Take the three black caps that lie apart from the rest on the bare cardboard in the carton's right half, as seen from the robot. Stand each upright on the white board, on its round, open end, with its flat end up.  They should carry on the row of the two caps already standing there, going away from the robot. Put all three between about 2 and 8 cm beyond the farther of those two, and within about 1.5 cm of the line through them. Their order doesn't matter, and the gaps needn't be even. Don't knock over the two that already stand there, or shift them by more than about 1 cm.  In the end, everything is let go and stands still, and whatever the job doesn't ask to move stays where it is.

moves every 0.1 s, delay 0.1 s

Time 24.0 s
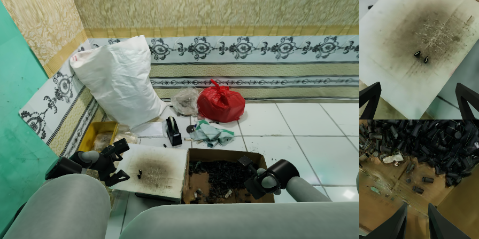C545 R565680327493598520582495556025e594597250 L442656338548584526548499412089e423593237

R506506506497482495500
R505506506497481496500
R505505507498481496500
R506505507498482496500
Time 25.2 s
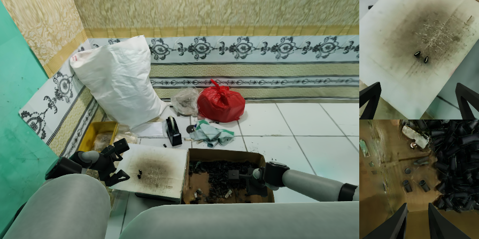C545 R567689329497600502515498599025e600581270 L442656338548584526548499412089e423593237

R500509503498481499500
R500509503499481499500
R500509502499481499500
R499510501500481499500
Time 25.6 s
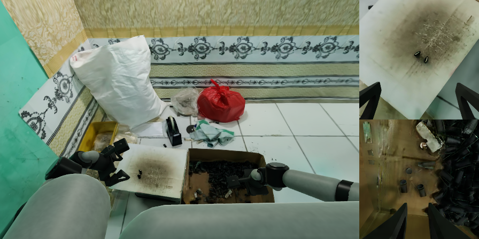C545 R568693330499600500488500599025e598581273 L442656338548584526548499412089e423593237

R500511502500481500500
R499511501500488500500
R500510501500496500500
R497510500
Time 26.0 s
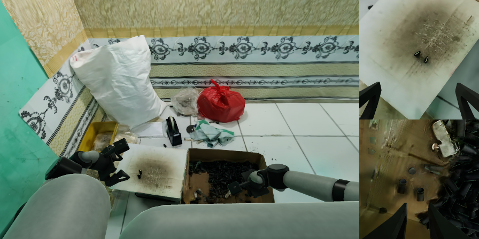C545 R568697330500600500472500596025e596581275 L442656338548584526548499412089e423593237

R498509501
R498509501
R498509499
R498508499
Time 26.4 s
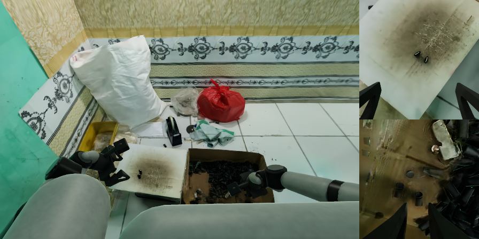C545 R568699330500600500472500596025e595583276 L442656338548584526548499412089e423593237

R499506500
R499503501
R498501501
hold
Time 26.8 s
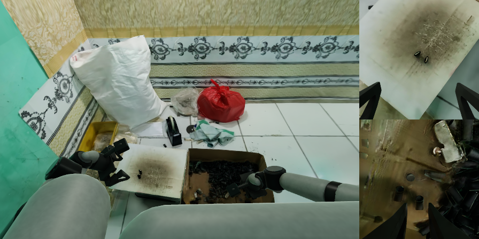C545 R568701330499600500471500596025e594584276 L442656338548584526548499412089e423593237

hold
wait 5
R503503502
R505505505500498500500
R505507502
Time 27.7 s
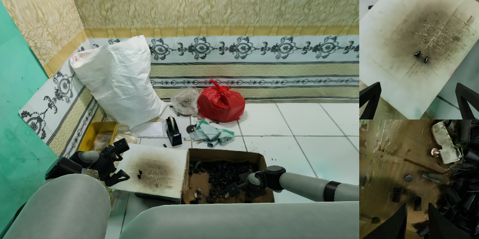C545 R568701331499600500470500595025e593585276 L442656338548584526548499412089e423593237

R501508498
R498507499
R499507498
R500506499
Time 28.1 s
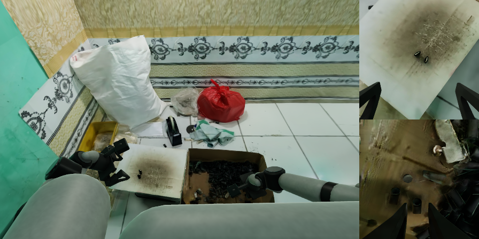C545 R568704331499600500469500595025e591586276 L442656338548584526548499412089e423593237

R501506500
R500506500
R500506500
R500506500
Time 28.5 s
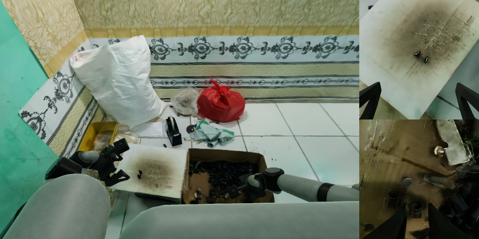C545 R569706331499600500469500595025e590587277 L442656338548584526548499412089e423593237

R501506500
R500504499
R500502499
R500502499
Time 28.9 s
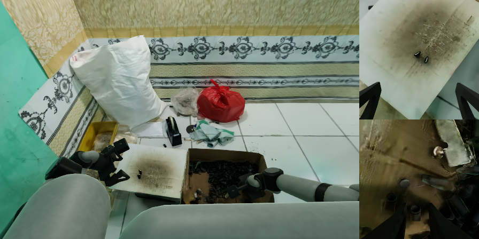C545 R569706332499600500469499595026e589588277 L442656338548584526548499412089e423593237

R501503498
R500503498
R501502499
R500503498
R500503498
R501502499
R500503498
R500503498
R501502498
R500502499
R500502498500500499480
R500501498500500499480
R500501499500500500491
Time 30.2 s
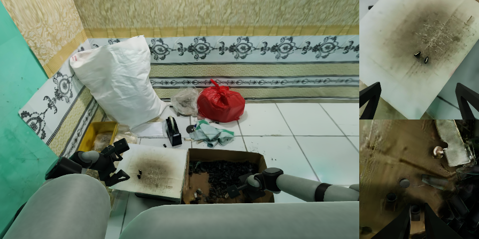C545 R569706332499600500469499595009e589588277 L442656338548584526548499412089e423593237

R503501498
R501494499
R500487499
R502476499 L509498504500501499460
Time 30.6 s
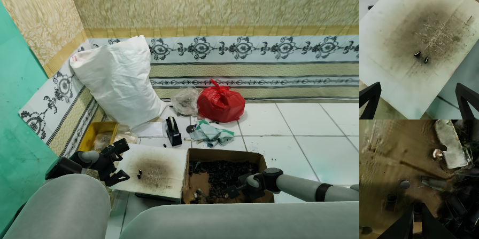C545 R567705331498600501468499595009e591586276 L442656338548584526548499412089e423593237

R506469500 L519495509501501498460
R500472507498506504500 L525493512501502497460
R492479511495512509500 L523491514502501497468
R486483512493513512500 L522492514503500497483
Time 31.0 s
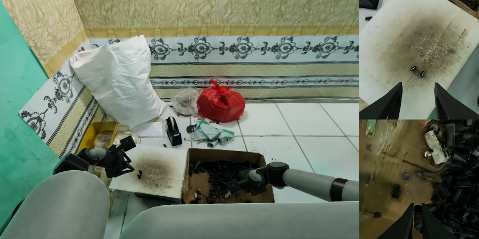C545 R565694333492600498476500597009e596581276 L450654341552582525546499411026e424594239

R482484511493512513500 L524493513503499496495
R481483512493512514500 L524494512503499494500
R479483512493511514500 L523493513504499494500
R478484511493511514500 L523493512505499493500
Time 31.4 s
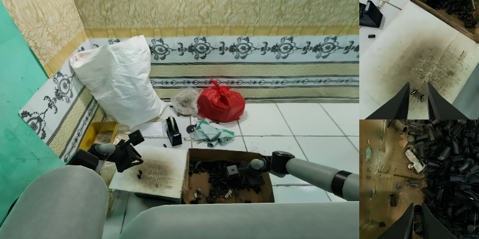C545 R559687338473596491494507600009e596581277 L459651346557577530547500411020e427597242

R479485510492511514500 L523493511505498492500
R482485511492511513500 L522494510505498492500
R481485510492510513500 L520495509505498492500
R479485510491510514500 L518496508504498492500
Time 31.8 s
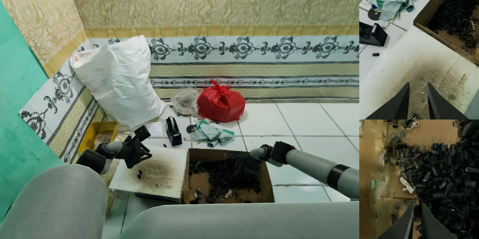C545 R551681343454588488507517598009e594583278 L467647350563568537549502413020e431600242

R481485510491511514500 L517497507504498492500
R482486510490512513500 L517498506505498493500
R482486509490511513500 L516498505505498493500
R481486510490510513500 L515500504504498492500
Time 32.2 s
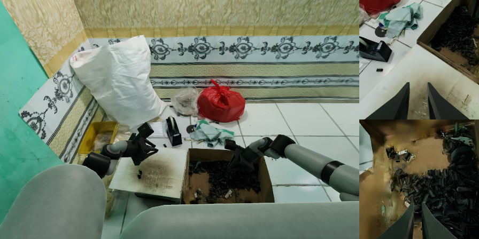C545 R544675347436576486518532593009e591585280 L473645353568559544551504414020e436603242

R481485511490511513500 L514500504504497492500
R481485511490511514500 L514499504505497492500
R482485511490510514500 L514499503505498492500
R482486510489510513500 L513500503504498492500
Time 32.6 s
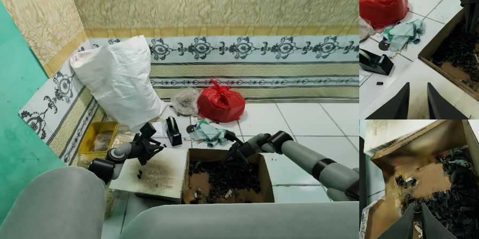C545 R538669351422561487524549584009e587587283 L478644355572548550555505416020e440606241

R481485511489510513500 L513499504504498493500
R481483512490511513500 L513499504505497493500
R482483513490511513500 L511499503505497492500
R483484512490510513500 L511500502504498492500
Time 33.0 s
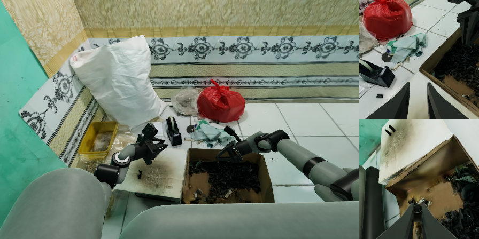C545 R531664356411545493527565571009e582589285 L482642357574537556558507419020e445608240

R483485510489510513500 L511500503504498493500
R483484512489510513500 L511498503505497493500
R483484512489510513500 L511499503505497492500
R483484512489511512500 L511501502505498492500
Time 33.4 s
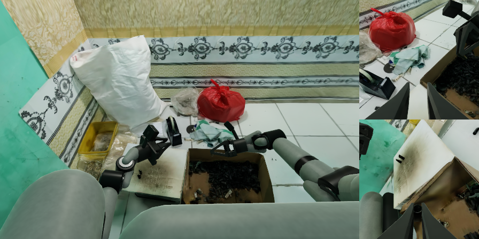C545 R525659359404529501525580555009e577590287 L485641359575525561562507421020e449610240

R483484512489511512500 L510500502505498493500
R485486512489511512500 L510499503505497493500
R484487511489511512500 L510499503505497492500
R485489510489511511500 L510500502504498492500
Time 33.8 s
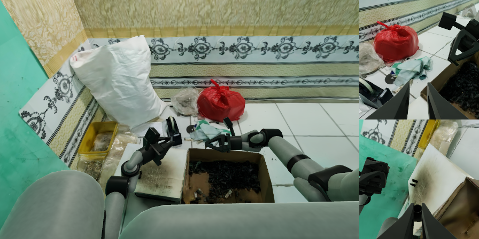C545 R519652365402514513519590538009e573592288 L488640360575513565565508424020e454611241

R485488510489511511500 L509500502504498493500
R485487510488511511500 L509498503505497493500
R484486511489511511500 L509498503505497493500
R484486511489511511500 L509498503505497493500
